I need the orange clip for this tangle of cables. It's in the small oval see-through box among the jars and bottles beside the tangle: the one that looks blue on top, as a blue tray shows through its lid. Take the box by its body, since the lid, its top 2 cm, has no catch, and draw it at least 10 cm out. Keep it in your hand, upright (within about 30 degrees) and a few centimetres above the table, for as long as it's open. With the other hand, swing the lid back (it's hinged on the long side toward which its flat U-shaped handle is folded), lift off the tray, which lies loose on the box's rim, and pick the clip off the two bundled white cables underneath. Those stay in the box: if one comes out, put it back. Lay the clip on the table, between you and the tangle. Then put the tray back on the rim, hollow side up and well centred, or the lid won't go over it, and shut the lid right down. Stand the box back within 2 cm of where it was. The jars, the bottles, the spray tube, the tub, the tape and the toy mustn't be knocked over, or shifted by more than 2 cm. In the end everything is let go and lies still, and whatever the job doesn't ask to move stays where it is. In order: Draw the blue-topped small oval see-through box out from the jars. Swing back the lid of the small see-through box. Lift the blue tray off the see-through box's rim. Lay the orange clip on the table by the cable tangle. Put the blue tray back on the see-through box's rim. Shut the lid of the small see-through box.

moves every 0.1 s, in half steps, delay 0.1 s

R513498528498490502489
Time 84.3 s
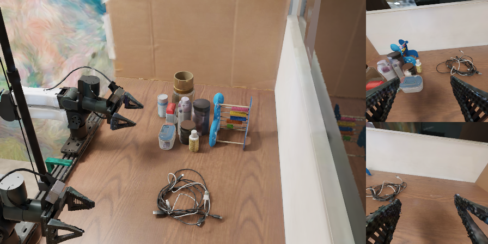C535 R446680396599510492494485401093 L464683514597517481479509403092

R525498557499480506489
R532500574498474511495
R521496545497486507500
R523478543498488502500
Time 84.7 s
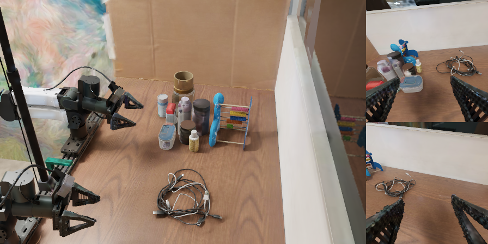C535 R450683406598517505508484402082 L464683514597517481479509403092

R531462554498484498500
R538464573498476500500
R526468549500484498500
R527472552500484498500
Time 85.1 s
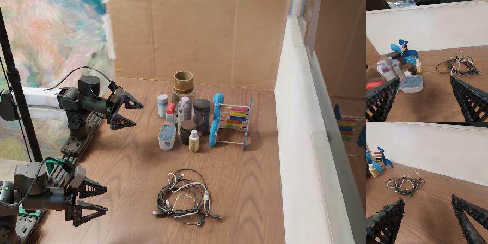C535 R454684415596521516520483403082 L464683514597517481479509403092

R530468564500478498500
R539474581500472502500
R527474558500480498500
R526476565502476498500
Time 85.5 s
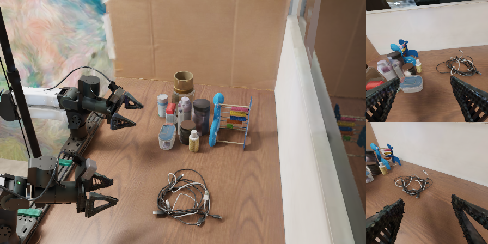C535 R458685424593526526531483406082 L464683514597517481479509403092

R530478574501472496500
R539480591500468498500
R525486569500474498500
R525482571500474498500
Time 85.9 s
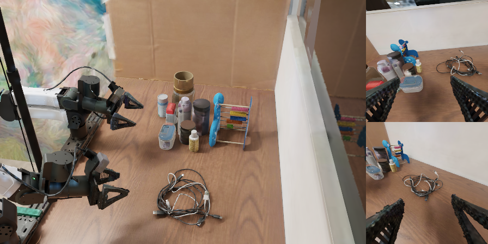C535 R462687434588531537542484411082 L464683514597517481479509403092

R531482578502472498500
R537488593500466500500
R525486571502474498500
R524486573501472496500
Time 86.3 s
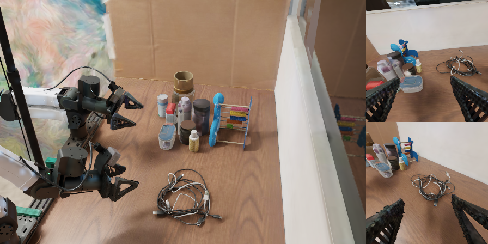C535 R466690444581535547554486417082 L464683514597517481479509403092

R527488583501470496500
R533494596502466500500
R524488573502472498500
R524488573502472498500
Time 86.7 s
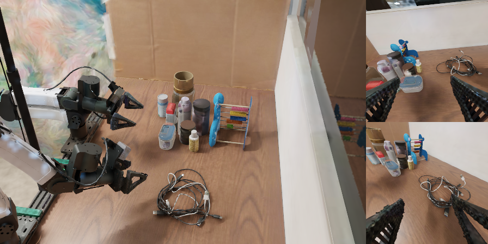C535 R470693454573538556564488425082 L464683514597517481479509403092

R527492583502468498500
R531502596500464502500
R517500572500472500500
R516500572502470500500
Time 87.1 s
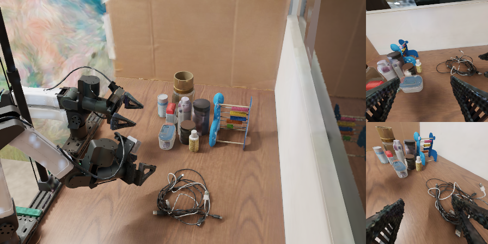C535 R475695465564540565574490434082 L464683514597517481479509403092

R519504580502468500500
R525512595501464504500
R514506573500472502500
R512506573502472500500
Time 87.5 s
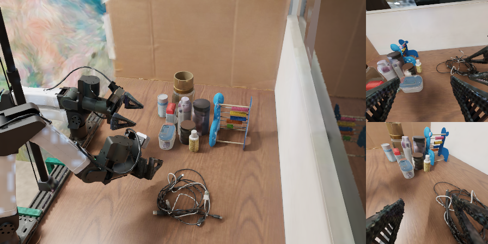C535 R478699475553543573582493444082 L464683514597517481479509403092

R514512579502470500500
R519524592500466502500
R509516569500472500500
R509514567502472500500
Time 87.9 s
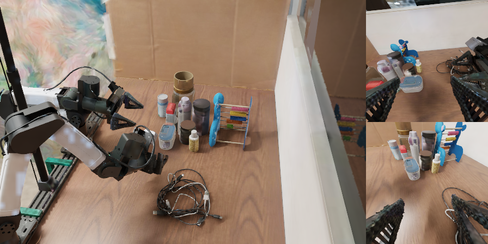C535 R481704485542546578589496454082 L464683514597517481479509403092

R512518575502470500500
R513526583502468502500
R503522568502474502500
R501514561504476499500
